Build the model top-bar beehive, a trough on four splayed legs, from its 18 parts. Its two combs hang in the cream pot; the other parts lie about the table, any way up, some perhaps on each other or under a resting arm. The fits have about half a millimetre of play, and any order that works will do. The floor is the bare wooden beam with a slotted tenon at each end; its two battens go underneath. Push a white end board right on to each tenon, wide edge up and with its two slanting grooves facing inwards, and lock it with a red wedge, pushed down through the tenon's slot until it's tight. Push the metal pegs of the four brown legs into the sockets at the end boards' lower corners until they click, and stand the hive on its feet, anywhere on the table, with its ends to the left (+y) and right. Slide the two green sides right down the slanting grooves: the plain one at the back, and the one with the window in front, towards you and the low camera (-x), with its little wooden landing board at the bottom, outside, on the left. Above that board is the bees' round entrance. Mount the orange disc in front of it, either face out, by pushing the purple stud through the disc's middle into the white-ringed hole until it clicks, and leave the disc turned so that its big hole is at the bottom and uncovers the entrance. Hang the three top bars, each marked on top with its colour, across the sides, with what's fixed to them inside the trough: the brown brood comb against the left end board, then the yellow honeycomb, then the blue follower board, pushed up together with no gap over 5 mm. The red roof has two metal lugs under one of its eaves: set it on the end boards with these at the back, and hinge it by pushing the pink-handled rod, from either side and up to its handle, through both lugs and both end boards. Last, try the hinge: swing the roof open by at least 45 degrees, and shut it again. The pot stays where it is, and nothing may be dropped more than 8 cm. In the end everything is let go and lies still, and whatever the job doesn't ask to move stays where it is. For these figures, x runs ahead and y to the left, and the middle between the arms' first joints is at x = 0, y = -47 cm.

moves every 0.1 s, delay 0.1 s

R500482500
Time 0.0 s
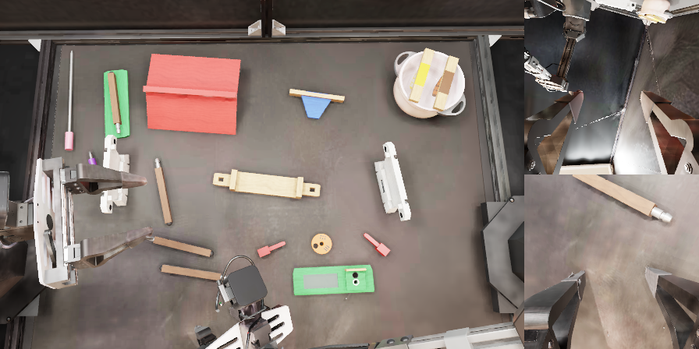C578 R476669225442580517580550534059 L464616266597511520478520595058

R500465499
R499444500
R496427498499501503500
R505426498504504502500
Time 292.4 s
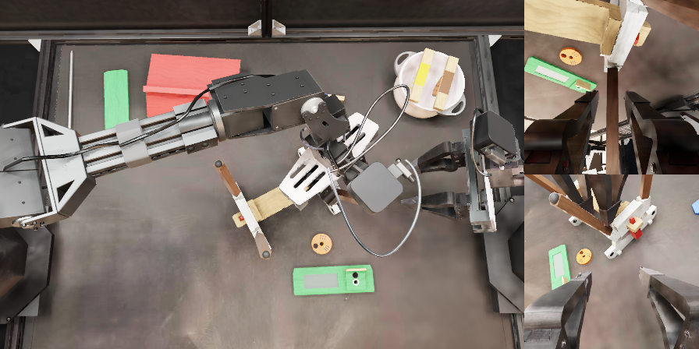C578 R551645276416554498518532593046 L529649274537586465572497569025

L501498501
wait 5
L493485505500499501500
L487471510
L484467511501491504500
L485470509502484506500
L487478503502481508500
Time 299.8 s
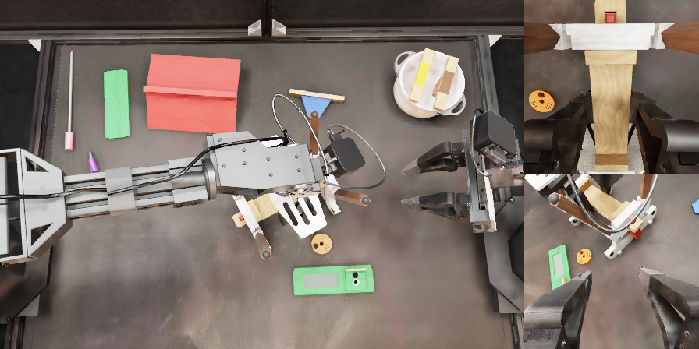C578 R551645276416554498518532593046 L505664274498600500452499588034

L500499500500500500466
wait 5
L500485500500500499490
L500470500501499498490
L502468500501499497490
L505463502502499488490
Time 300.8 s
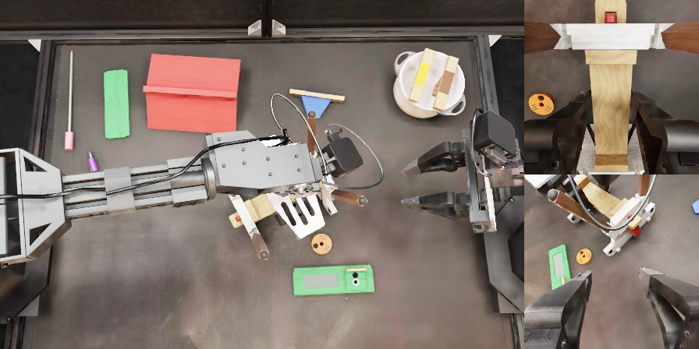C578 R551645276416554498518532593046 L504662274496600500452498588034

L507463501504498480490
L505464502505497476490
L505468501505497475490
L505471500505498475490
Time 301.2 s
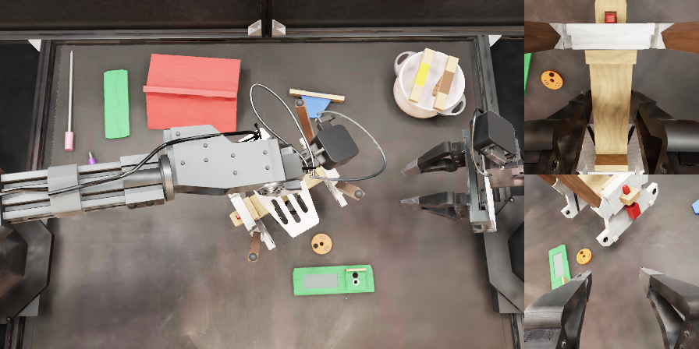C578 R551645276416554498518532593046 L505652275518598505449505586034

L506473499505498475490
L507476497504498475490
L509478496504499475490
L512482492503501475490
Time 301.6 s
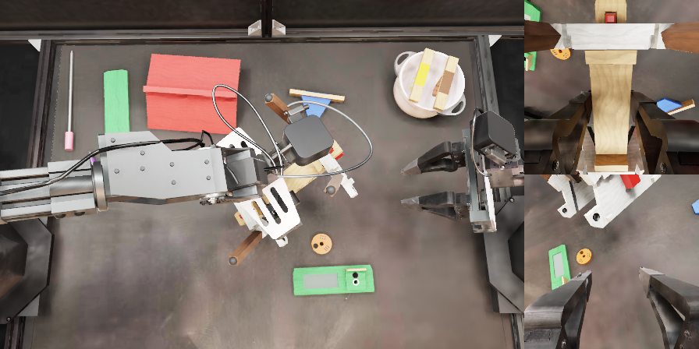C578 R551645276416554498518532593046 L506647276541591510448514584034

L515485489502502475490
L517488487501502475490
L518490487500501475490
L518492486499501475490
